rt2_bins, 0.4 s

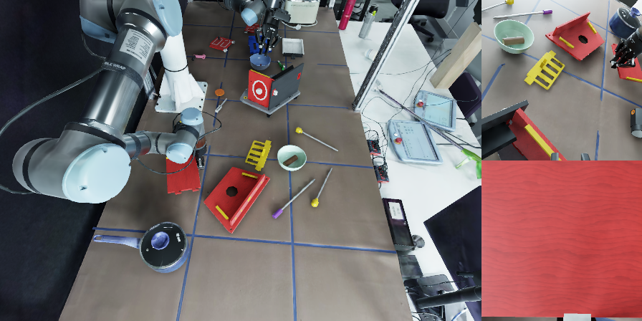R 192 -499 63, 0 0 -100, -27 96 1, 25. L 438 -34 332, -19 -57 -80, -90 -21 37, 23. Camera 404 -1125 1024, -3 57 -82, 100 7 1

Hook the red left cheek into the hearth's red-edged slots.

0 128 128 130 128 128 128 254 128 128 128 128 128 128 189
